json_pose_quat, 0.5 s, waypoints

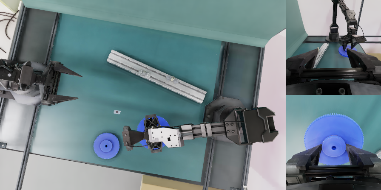R -117 -136 101, 0 -2 -100, 94 34 -1, 60. L 2 176 308, 2 -100 -3, -100 -2 1, 73. Camera -68 -87 1115, 10 2 -99, 18 -98 0
{"right": {"position": [-0.117, -0.136, 0.101], "rotation": [0.007, 0.575, 0.818, -0.010], "gripper": 0.060}, "left": {"position": [0.002, 0.176, 0.308], "rotation": [0.490, 0.516, -0.499, 0.494], "gripper": 0.073}}

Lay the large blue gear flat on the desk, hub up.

{"right": {"position": [-0.123, -0.131, 0.065], "rotation": [-0.004, 0.571, 0.821, -0.003], "gripper": 0.019}, "left": {"rotation": [0.490, 0.517, -0.499, 0.494]}}
